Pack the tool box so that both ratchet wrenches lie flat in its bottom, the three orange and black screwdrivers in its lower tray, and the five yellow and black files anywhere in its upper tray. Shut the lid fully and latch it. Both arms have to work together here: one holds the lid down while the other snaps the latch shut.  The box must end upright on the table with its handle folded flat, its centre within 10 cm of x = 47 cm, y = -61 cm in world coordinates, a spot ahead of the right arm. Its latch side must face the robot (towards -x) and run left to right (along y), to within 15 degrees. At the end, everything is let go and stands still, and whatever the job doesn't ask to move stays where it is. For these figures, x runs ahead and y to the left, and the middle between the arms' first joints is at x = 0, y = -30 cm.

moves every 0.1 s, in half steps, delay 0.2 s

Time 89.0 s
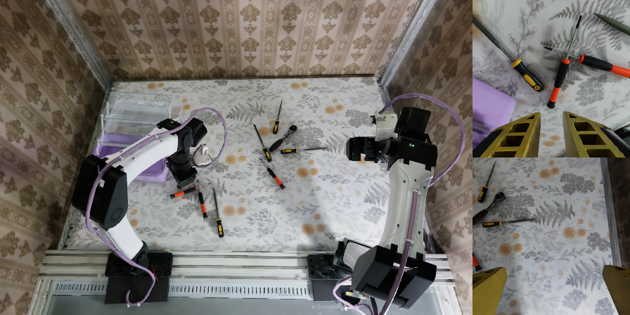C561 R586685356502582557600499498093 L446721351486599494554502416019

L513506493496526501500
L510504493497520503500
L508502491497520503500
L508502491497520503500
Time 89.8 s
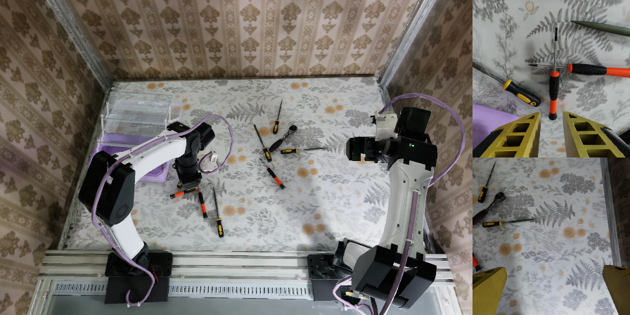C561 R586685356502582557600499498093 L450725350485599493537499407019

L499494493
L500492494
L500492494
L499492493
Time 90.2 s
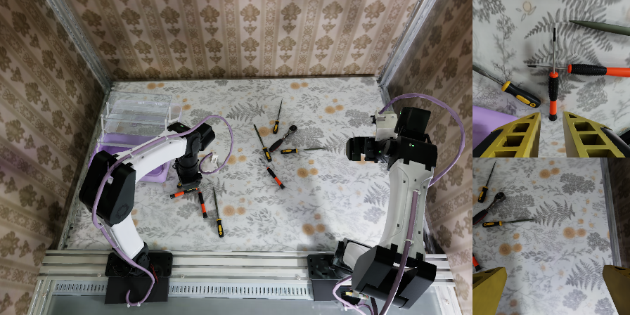C561 R586685356502582557600499498093 L450725350485599493536499407019

L499492493
L499492493
L499492493
L499492493
L497492494
L496492496
L496492496
L496492496
L496492496
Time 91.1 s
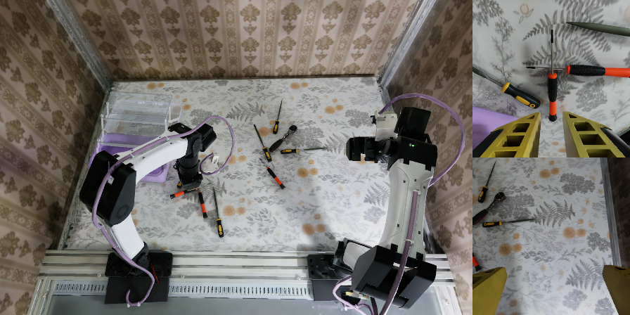C561 R586685356502582557600499498093 L450725350484599493535499406019

L496492496
L496492496
L496492496
L496492496
L496492496
L499492499
L500494500
L501494501
L501494501
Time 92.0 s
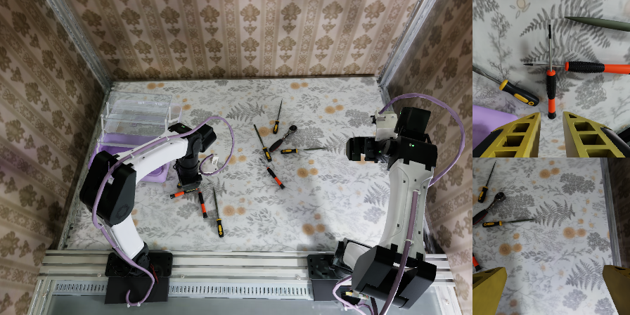C561 R586685356502582557600499498093 L449725349483598493534499406019

L501494501
L497504500501500499516
L494514500501500499516
L489536497501498499509
L489548500
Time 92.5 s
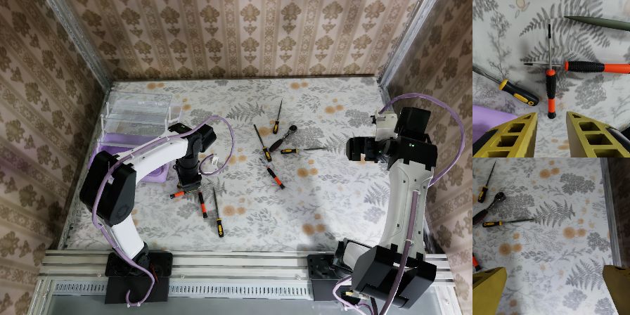C561 R586685356502582557600499498093 L449725349483598492534498406030

L493550507506496494500
L499546516508498494500
L503542520508498494500
L503538520508496494500
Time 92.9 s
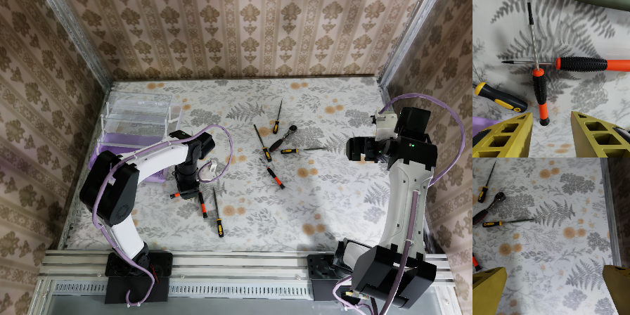C561 R586685356502582557600499498093 L447731345481598490534497406034

L502536518507496496500
L500536517504496496500
L499534516
L499536516
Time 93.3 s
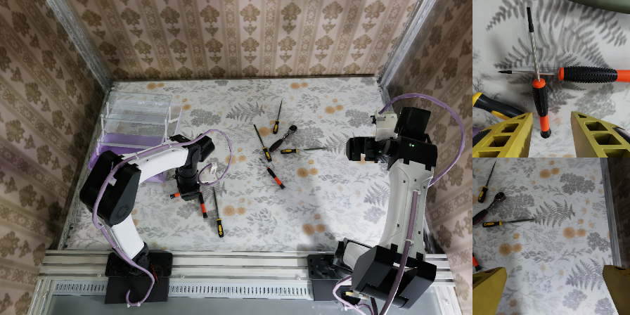C561 R586685356502582557600499498093 L447734346483598492533498406034

L497538511
L497536511
L496530510
L497526511
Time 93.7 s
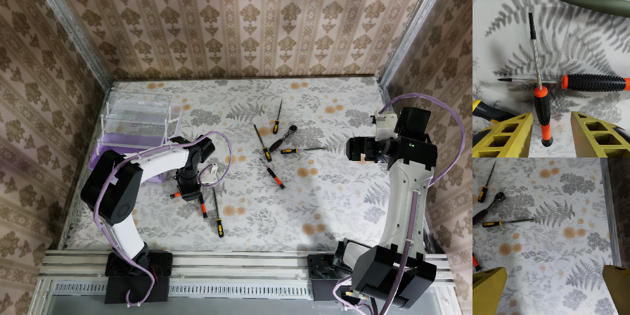C561 R586685356502582557600499498093 L448737346484598493533499406034

L496524510
L496522510
L494522509
L494522509
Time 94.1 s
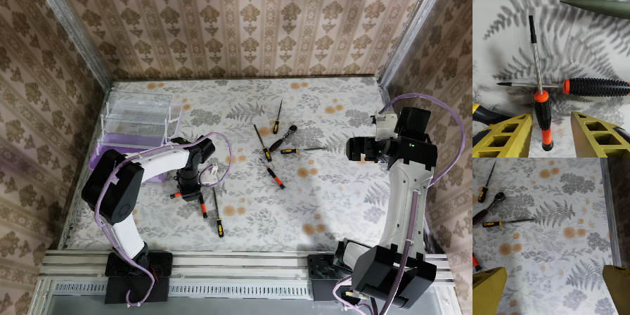C561 R586685356502582557600499498093 L448737347484599494533499406034

L494522509
L494522509
L494522509
L494522509
L497518506
L500510503
L501508504
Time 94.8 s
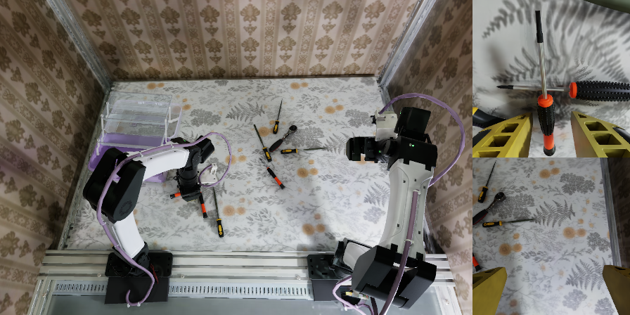C561 R586685356502582557600499498093 L447739347484598493534499406034

L501508504
L501508504500498500466
L501508504500498500466
L501508501500500500485
